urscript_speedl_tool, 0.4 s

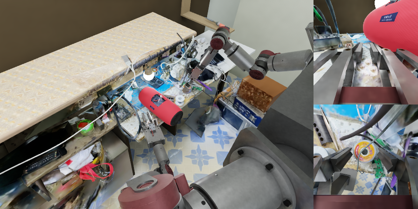R 180 814 893, -27 94 19, 56 -1 83, 64. L -59 830 689, -29 11 95, 96 -1 29, 18. Camera 845, 0 73 68, 100 0 0

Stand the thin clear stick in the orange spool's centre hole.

speedl(in_tool([0.000, 0.000, 0.000, 0.00, 0.00, 0.00]), a=5) # right
rq_move(58) # right
speedl(in_tool([-0.004, 0.007, 0.009, -0.04, 0.03, 0.02]), a=5) # left
rq_move(196) # left
